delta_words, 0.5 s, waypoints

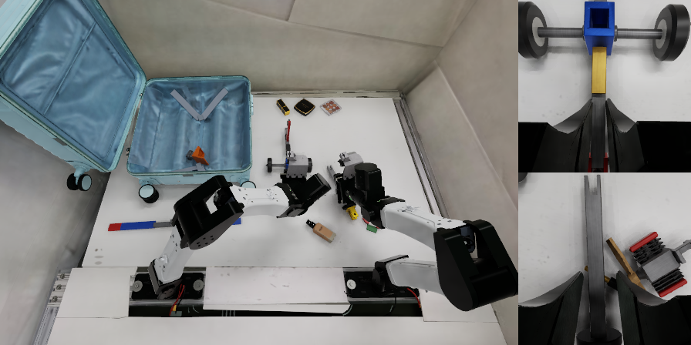R 275 824 418, -15 66 74, 96 -7 26, 37. L 100 823 436, 0 54 84, 100 1 -1, 14. Camera 850, -1 86 51, 100 1 0

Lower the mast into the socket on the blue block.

R left 3 up 1 away 2 tipaway 1 ccw 1 tipleft 1 open 1 L right 0 tipleft 1 close 14
